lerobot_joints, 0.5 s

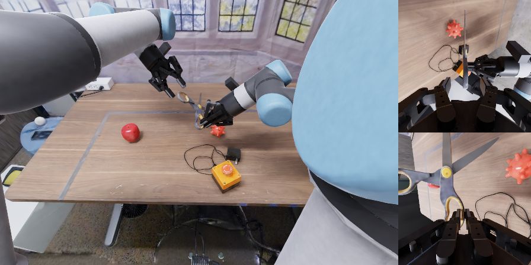R joints -187 -77 117 -128 -45 -5, 526 -2 159, 6 70 -71, -2 -71 -71, 9. L joints -191 -56 67 -72 -133 16, 606 101 250, -47 -61 -64, -6 -70 71, 53. Camera 41 8 630, 68 2 -73, 1 -100 -2
{"right_j1.pos": -186.8, "right_j2.pos": -76.8, "right_j3.pos": 116.5, "right_j4.pos": -127.8, "right_j5.pos": -44.9, "right_j6.pos": -5.0, "right_grip.pos": 11, "left_j1.pos": -190.6, "left_j2.pos": -56.1, "left_j3.pos": 67.1, "left_j4.pos": -72.3, "left_j5.pos": -133.0, "left_j6.pos": 16.0, "left_grip.pos": 63}

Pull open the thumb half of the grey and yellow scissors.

{"right_j1.pos": -189.4, "right_j2.pos": -77.6, "right_j3.pos": 113.6, "right_j4.pos": -122.3, "right_j5.pos": -52.6, "right_j6.pos": -8.8, "right_grip.pos": 0, "left_j1.pos": -188.7, "left_j2.pos": -71.0, "left_j3.pos": 77.1, "left_j4.pos": -77.7, "left_j5.pos": -118.5, "left_j6.pos": 12.9, "left_grip.pos": 100}
